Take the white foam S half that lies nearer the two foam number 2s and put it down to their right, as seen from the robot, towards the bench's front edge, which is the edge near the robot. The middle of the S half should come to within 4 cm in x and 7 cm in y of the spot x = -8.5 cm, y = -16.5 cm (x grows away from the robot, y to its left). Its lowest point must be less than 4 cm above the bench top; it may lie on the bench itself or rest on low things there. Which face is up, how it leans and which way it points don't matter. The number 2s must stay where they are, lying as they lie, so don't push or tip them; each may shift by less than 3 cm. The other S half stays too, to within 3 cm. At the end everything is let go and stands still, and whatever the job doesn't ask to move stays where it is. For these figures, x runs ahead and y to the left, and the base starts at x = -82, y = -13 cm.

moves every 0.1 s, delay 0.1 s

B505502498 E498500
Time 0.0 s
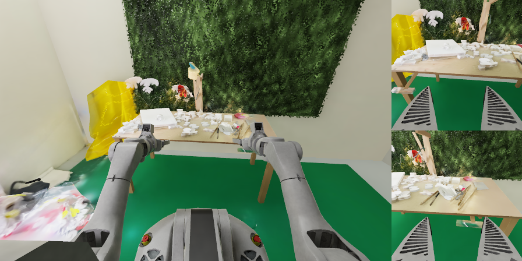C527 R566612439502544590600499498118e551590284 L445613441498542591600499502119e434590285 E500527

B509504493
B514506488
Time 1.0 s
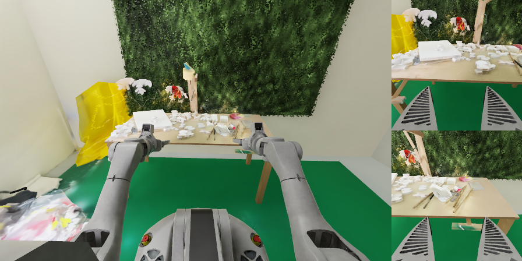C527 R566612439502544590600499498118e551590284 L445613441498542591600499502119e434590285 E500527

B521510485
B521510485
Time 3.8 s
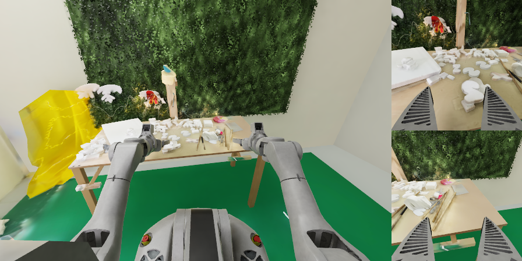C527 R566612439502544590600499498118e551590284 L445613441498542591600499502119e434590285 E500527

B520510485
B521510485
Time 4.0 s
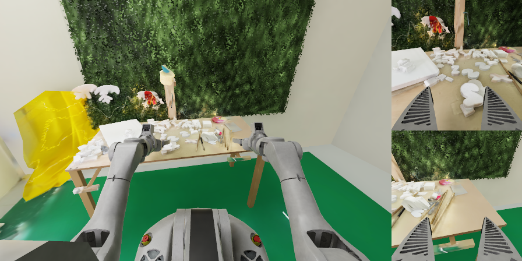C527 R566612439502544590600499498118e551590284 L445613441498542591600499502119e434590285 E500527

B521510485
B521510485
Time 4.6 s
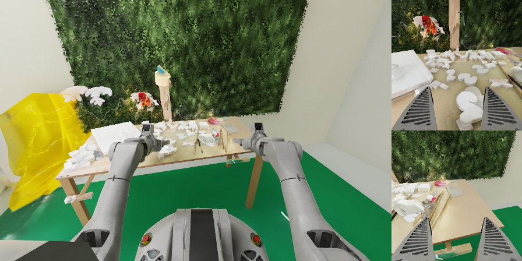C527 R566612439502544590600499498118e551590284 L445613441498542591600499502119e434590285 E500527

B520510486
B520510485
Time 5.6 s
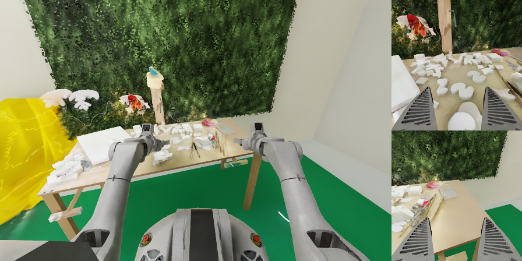C527 R566612439502544590600499498118e551590284 L445613441498542591600499502119e434590285 E500527

B520510486
B520511485
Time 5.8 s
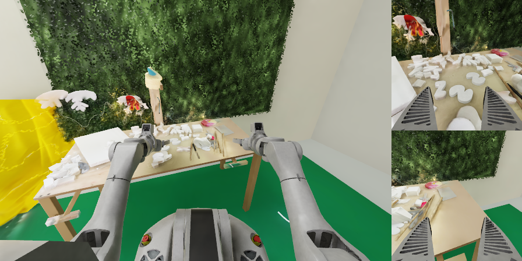C527 R566612439502544590600499498118e551590284 L445613441498542591600499502119e434590285 E500527

B520511485
B520511485
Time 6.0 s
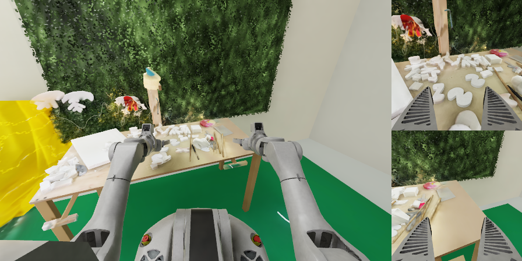C527 R566612439502544590600499498118e551590284 L445613441498542591600499502119e434590285 E500527

B520510485
B516508490
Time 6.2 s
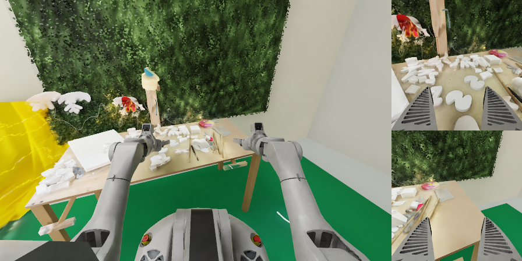C527 R566612439502544590600499498118e551590284 L445613441498542591600499502119e434590285 E500527

B511506494
B507504497
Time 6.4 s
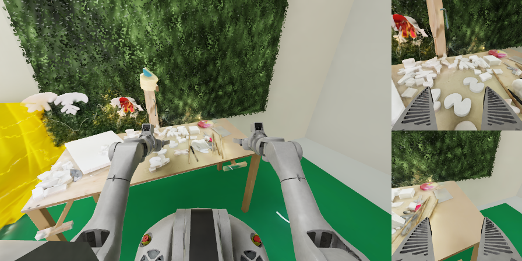C527 R566612439502544590600499498118e552590284 L445613441498542591600499502119e434590285 E500527

hold
hold
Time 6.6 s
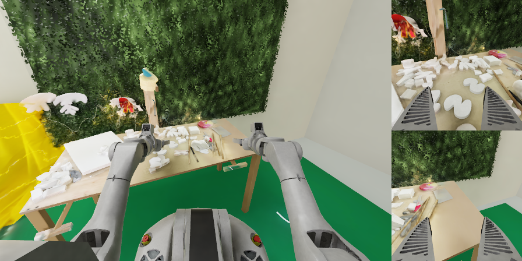C527 R566612439502544590600499498118e551590284 L445613441498542591600499502119e434590285 E500527

hold
hold
L500503502498505501478
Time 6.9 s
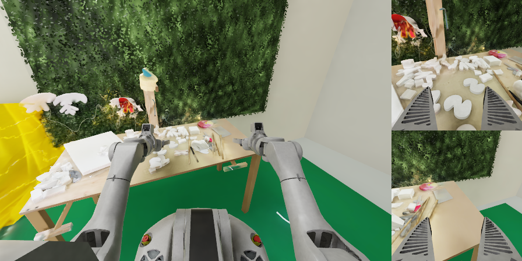C527 R566612439502544590600499498118e551590284 L445613441498542591600499502119e434590285 E500527

L500506505496509501478
L498509506495512502490
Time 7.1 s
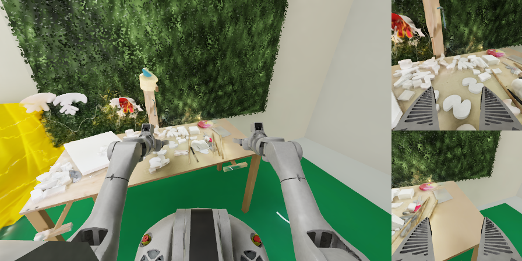C527 R566612439502544590600499498118e551590284 L445614442501543590600499500106e433589285 E500527

L498510506494514502500
L496512505493515503500
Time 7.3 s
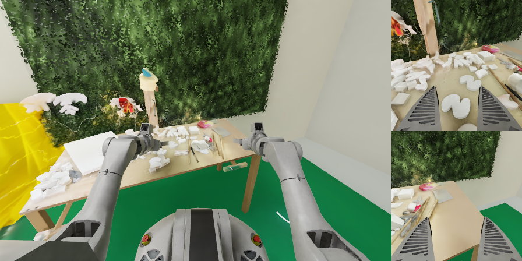C527 R566612439502544590600499498118e551590284 L446616443511547588599500488094e426585289 E500527

L494510504494515503500
L493504503497509502500
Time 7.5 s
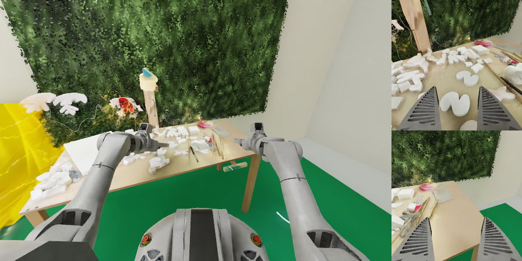C527 R566612439502544590600499498118e551590284 L447620444519552583597500477094e420580293 E500527

L493502504498507501500
L501505502497508501500
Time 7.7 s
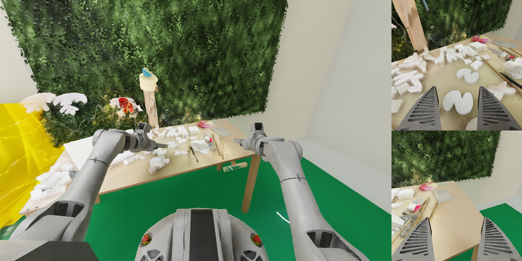C527 R566612439502544590600499498118e551590284 L445621444524554581596501471094e416576295 E500527

L497504502497508501500
L498502503498506501500
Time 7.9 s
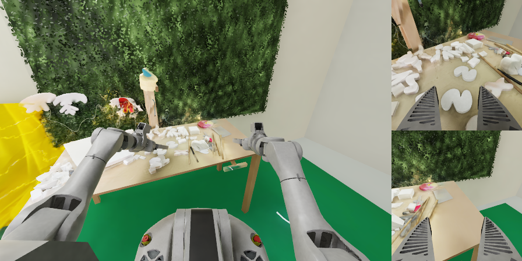C527 R566612439502544590600499498118e551590284 L446623444528556578594500466094e413573297 E500527

L497502503498506501500
L500503502498507501500
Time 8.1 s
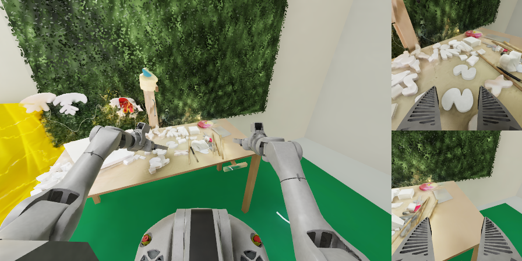C527 R566612439502544590600499498118e551590284 L446624444531558575592500462094e412570299 E500527

L497503502498507501500
L497500502499504501500
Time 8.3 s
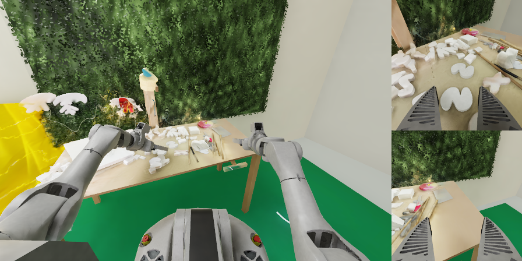C527 R566612439502544590600499498118e551590284 L446625444535559573590500457094e411567301 E500527

L496497502
L499498501
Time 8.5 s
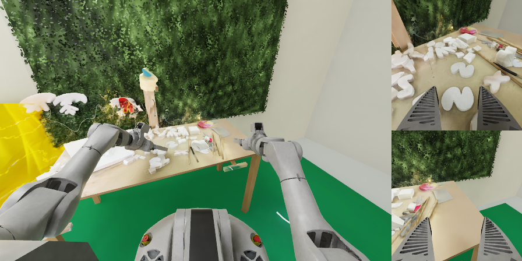C527 R566612439502544590600499498118e551590284 L446625445536560571589500455094e410565303 E500527

hold
hold
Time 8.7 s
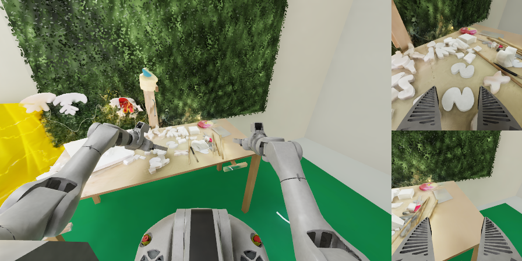C527 R566612439502544590600499498118e551590284 L445625445536560572589500455094e410564303 E500527

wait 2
L500503500
L500507500
L500510500
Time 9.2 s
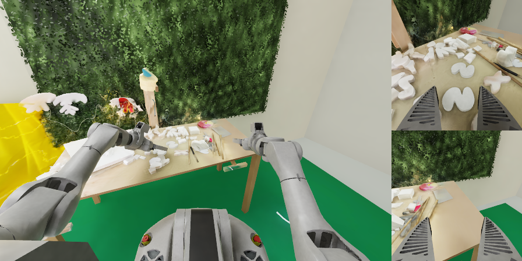C527 R566612439502544590600499498118e551590284 L445625445536560572589500455094e410564303 E500527

L501510499
L501508499
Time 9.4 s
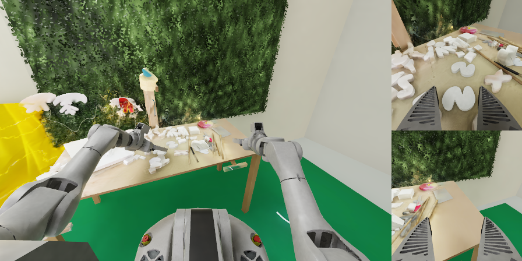C527 R566612439502544590600499498118e551590284 L445627445536560572589500455094e410564303 E500527

L500508499
L500508500
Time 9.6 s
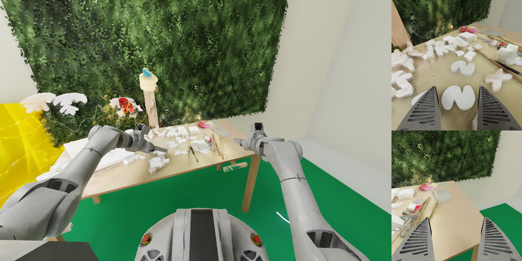C527 R566612439502544590600499498118e551590284 L445628445536560572589500455094e411565303 E500527

L500508499
L500507500
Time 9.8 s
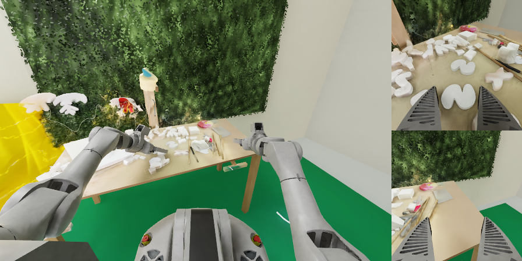C527 R566612439502544590600499498118e551590284 L445629445536560572589500455094e411565303 E500527

L500507500
L500505500500500500495
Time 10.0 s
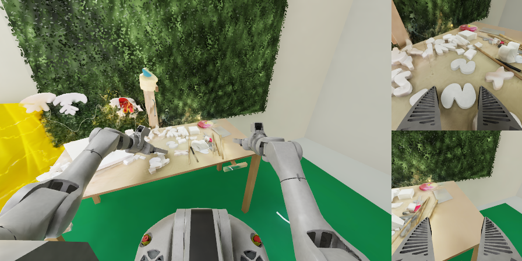C527 R566612439502544590600499498118e551590284 L445630445536560571589500455094e411565303 E500527

L500502500500500500495
L500502500500500500492
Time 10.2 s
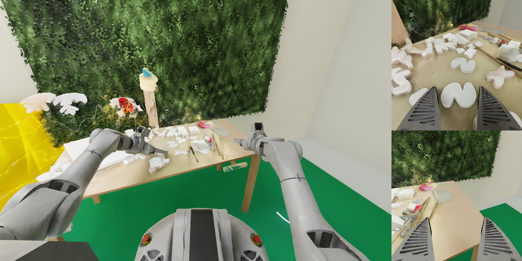C527 R566612439502544590600499498118e551590284 L445631445536560571589500455092e411565303 E500527

L501501500500500500492
L501500500500500500492
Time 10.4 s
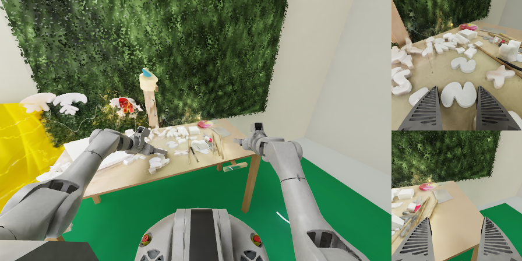C527 R566612439502544590600499498118e551590284 L445631445536560571589500455086e411565303 E500527

L501500500500500500492
L501500500500500500492
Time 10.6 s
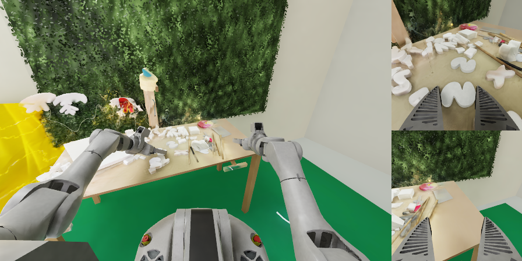C527 R566612439502544590600499498118e551590284 L445631445536560571589500455080e411565303 E500527

L501500500500500500492
L500500500500500500495
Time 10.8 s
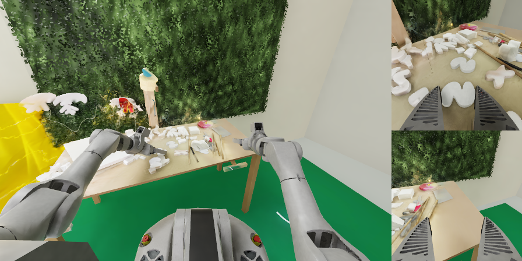C527 R566612439502544590600499498118e551590284 L445631445536560571589500454078e411565303 E500527

L500500500500500500495
L500500500500500500506
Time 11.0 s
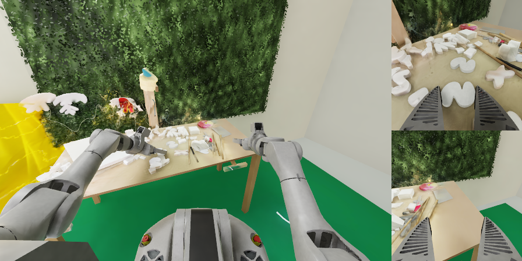C527 R566612439502544590600499498118e551590284 L445631445536560571589500454078e411565303 E500527

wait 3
L502486498500504500500
L505472496500508500500
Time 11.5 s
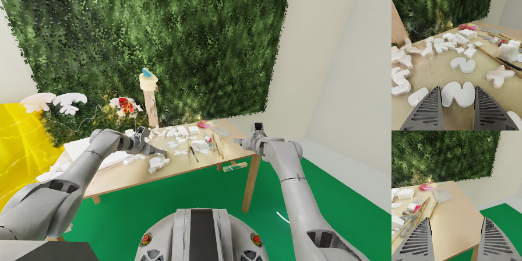C527 R566612439502544590600499498118e551590284 L446630445537560571588500453078e411565303 E500527

L514466488500511500500
L524469480500512500500
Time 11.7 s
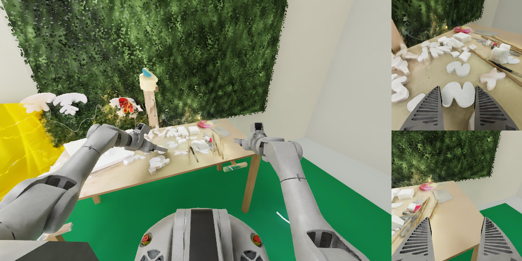C527 R566612439502544590600499498118e551590284 L448625443542560568585500447078e409562304 E500527

L529482476500512500500
L529494475499511500500
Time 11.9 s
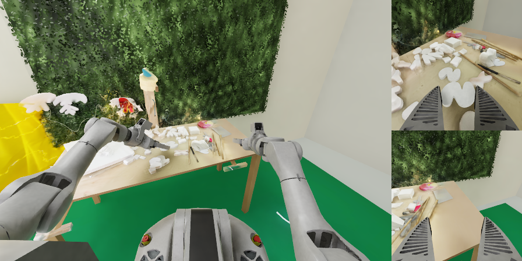C527 R566612439502544590600499498118e551590284 L454619440548560565580501440078e407561303 E500527

L526500477499509500500
L526502477499509500500
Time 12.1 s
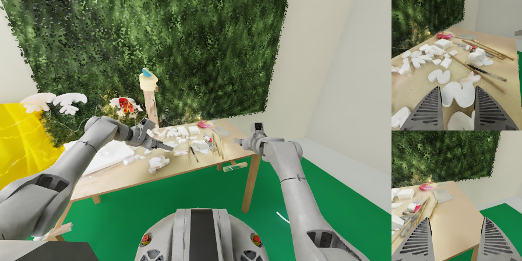C527 R566612439502544590600499498118e551590284 L459617435552560561576501435078e406561302 E500527

L528505475499510499500
L526505477500509499500
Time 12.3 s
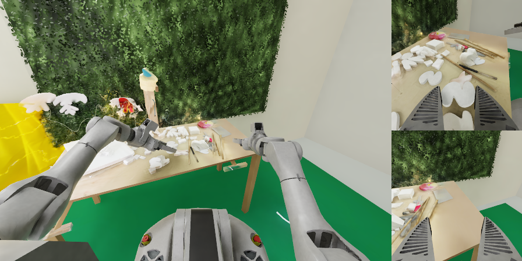C527 R566612439502544590600499498118e551590284 L465618431556560557571501430078e406562301 E500527

L523510481500508499500
L521515483499507500500
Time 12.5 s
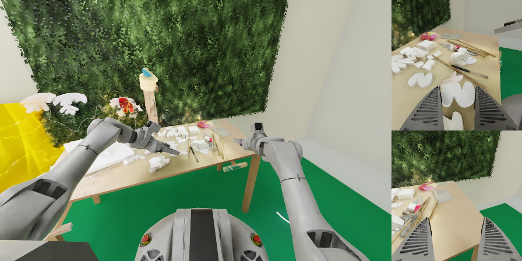C527 R566612439502544590600499498118e551590284 L470619427559560554567501426078e406563300 E500527

L517516486499506500500
L514513488500505499500
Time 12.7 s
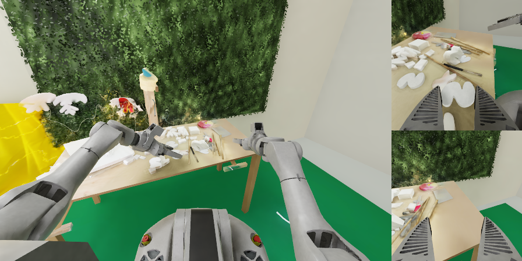C527 R566612439502544590600499498118e551590284 L472621425561560552564501424078e406564300 E500527

L508509492500503499500
L505510494
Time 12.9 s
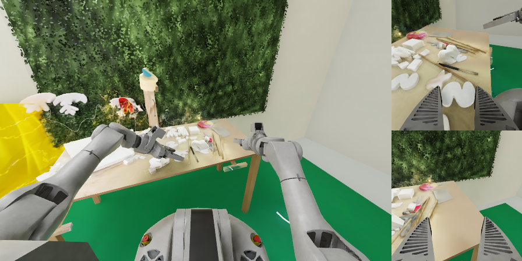C527 R566612439502544590600499498118e551590284 L475624423563560550562501421078e407565300 E500527

L503511496
L502512497
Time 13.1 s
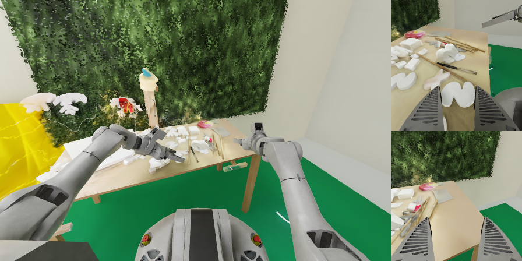C527 R566612439502544590600499498118e551590284 L476625422563560549561500421078e407565299 E500527

L502510498
L502509498
